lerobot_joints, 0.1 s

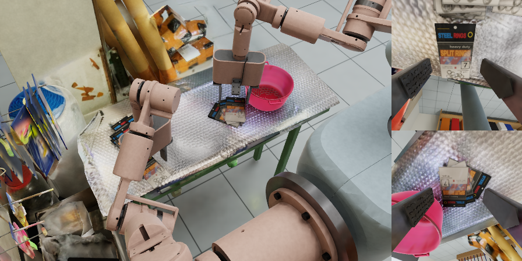R joints -18 101 41 -34 43 96 -109, 526 -96 79, 1 0 -100, 59 81 1, 82. L joints -124 -94 133 -92 -23 119 -62, 456 242 39, 0 0 -100, 22 -98 0, 81. Camera -88 414 959, 51 -31 -80, -51 -86 0
{"right_j1.pos": -18.3, "right_j2.pos": 101.0, "right_j3.pos": 40.5, "right_j4.pos": -33.6, "right_j5.pos": 43.1, "right_j6.pos": 95.8, "right_j7.pos": -108.8, "right_grip.pos": 99, "left_j1.pos": -124.1, "left_j2.pos": -93.9, "left_j3.pos": 132.6, "left_j4.pos": -92.1, "left_j5.pos": -22.6, "left_j6.pos": 118.8, "left_j7.pos": -62.4, "left_grip.pos": 99}

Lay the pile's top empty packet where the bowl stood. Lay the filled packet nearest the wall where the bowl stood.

{"right_j1.pos": -22.6, "right_j2.pos": 101.3, "right_j3.pos": 41.1, "right_j4.pos": -32.7, "right_j5.pos": 40.3, "right_j6.pos": 92.1, "right_j7.pos": -110.0, "right_grip.pos": 99, "left_j1.pos": -124.1, "left_j2.pos": -93.9, "left_j3.pos": 132.6, "left_j4.pos": -92.1, "left_j5.pos": -22.6, "left_j6.pos": 118.8, "left_j7.pos": -62.4, "left_grip.pos": 99}
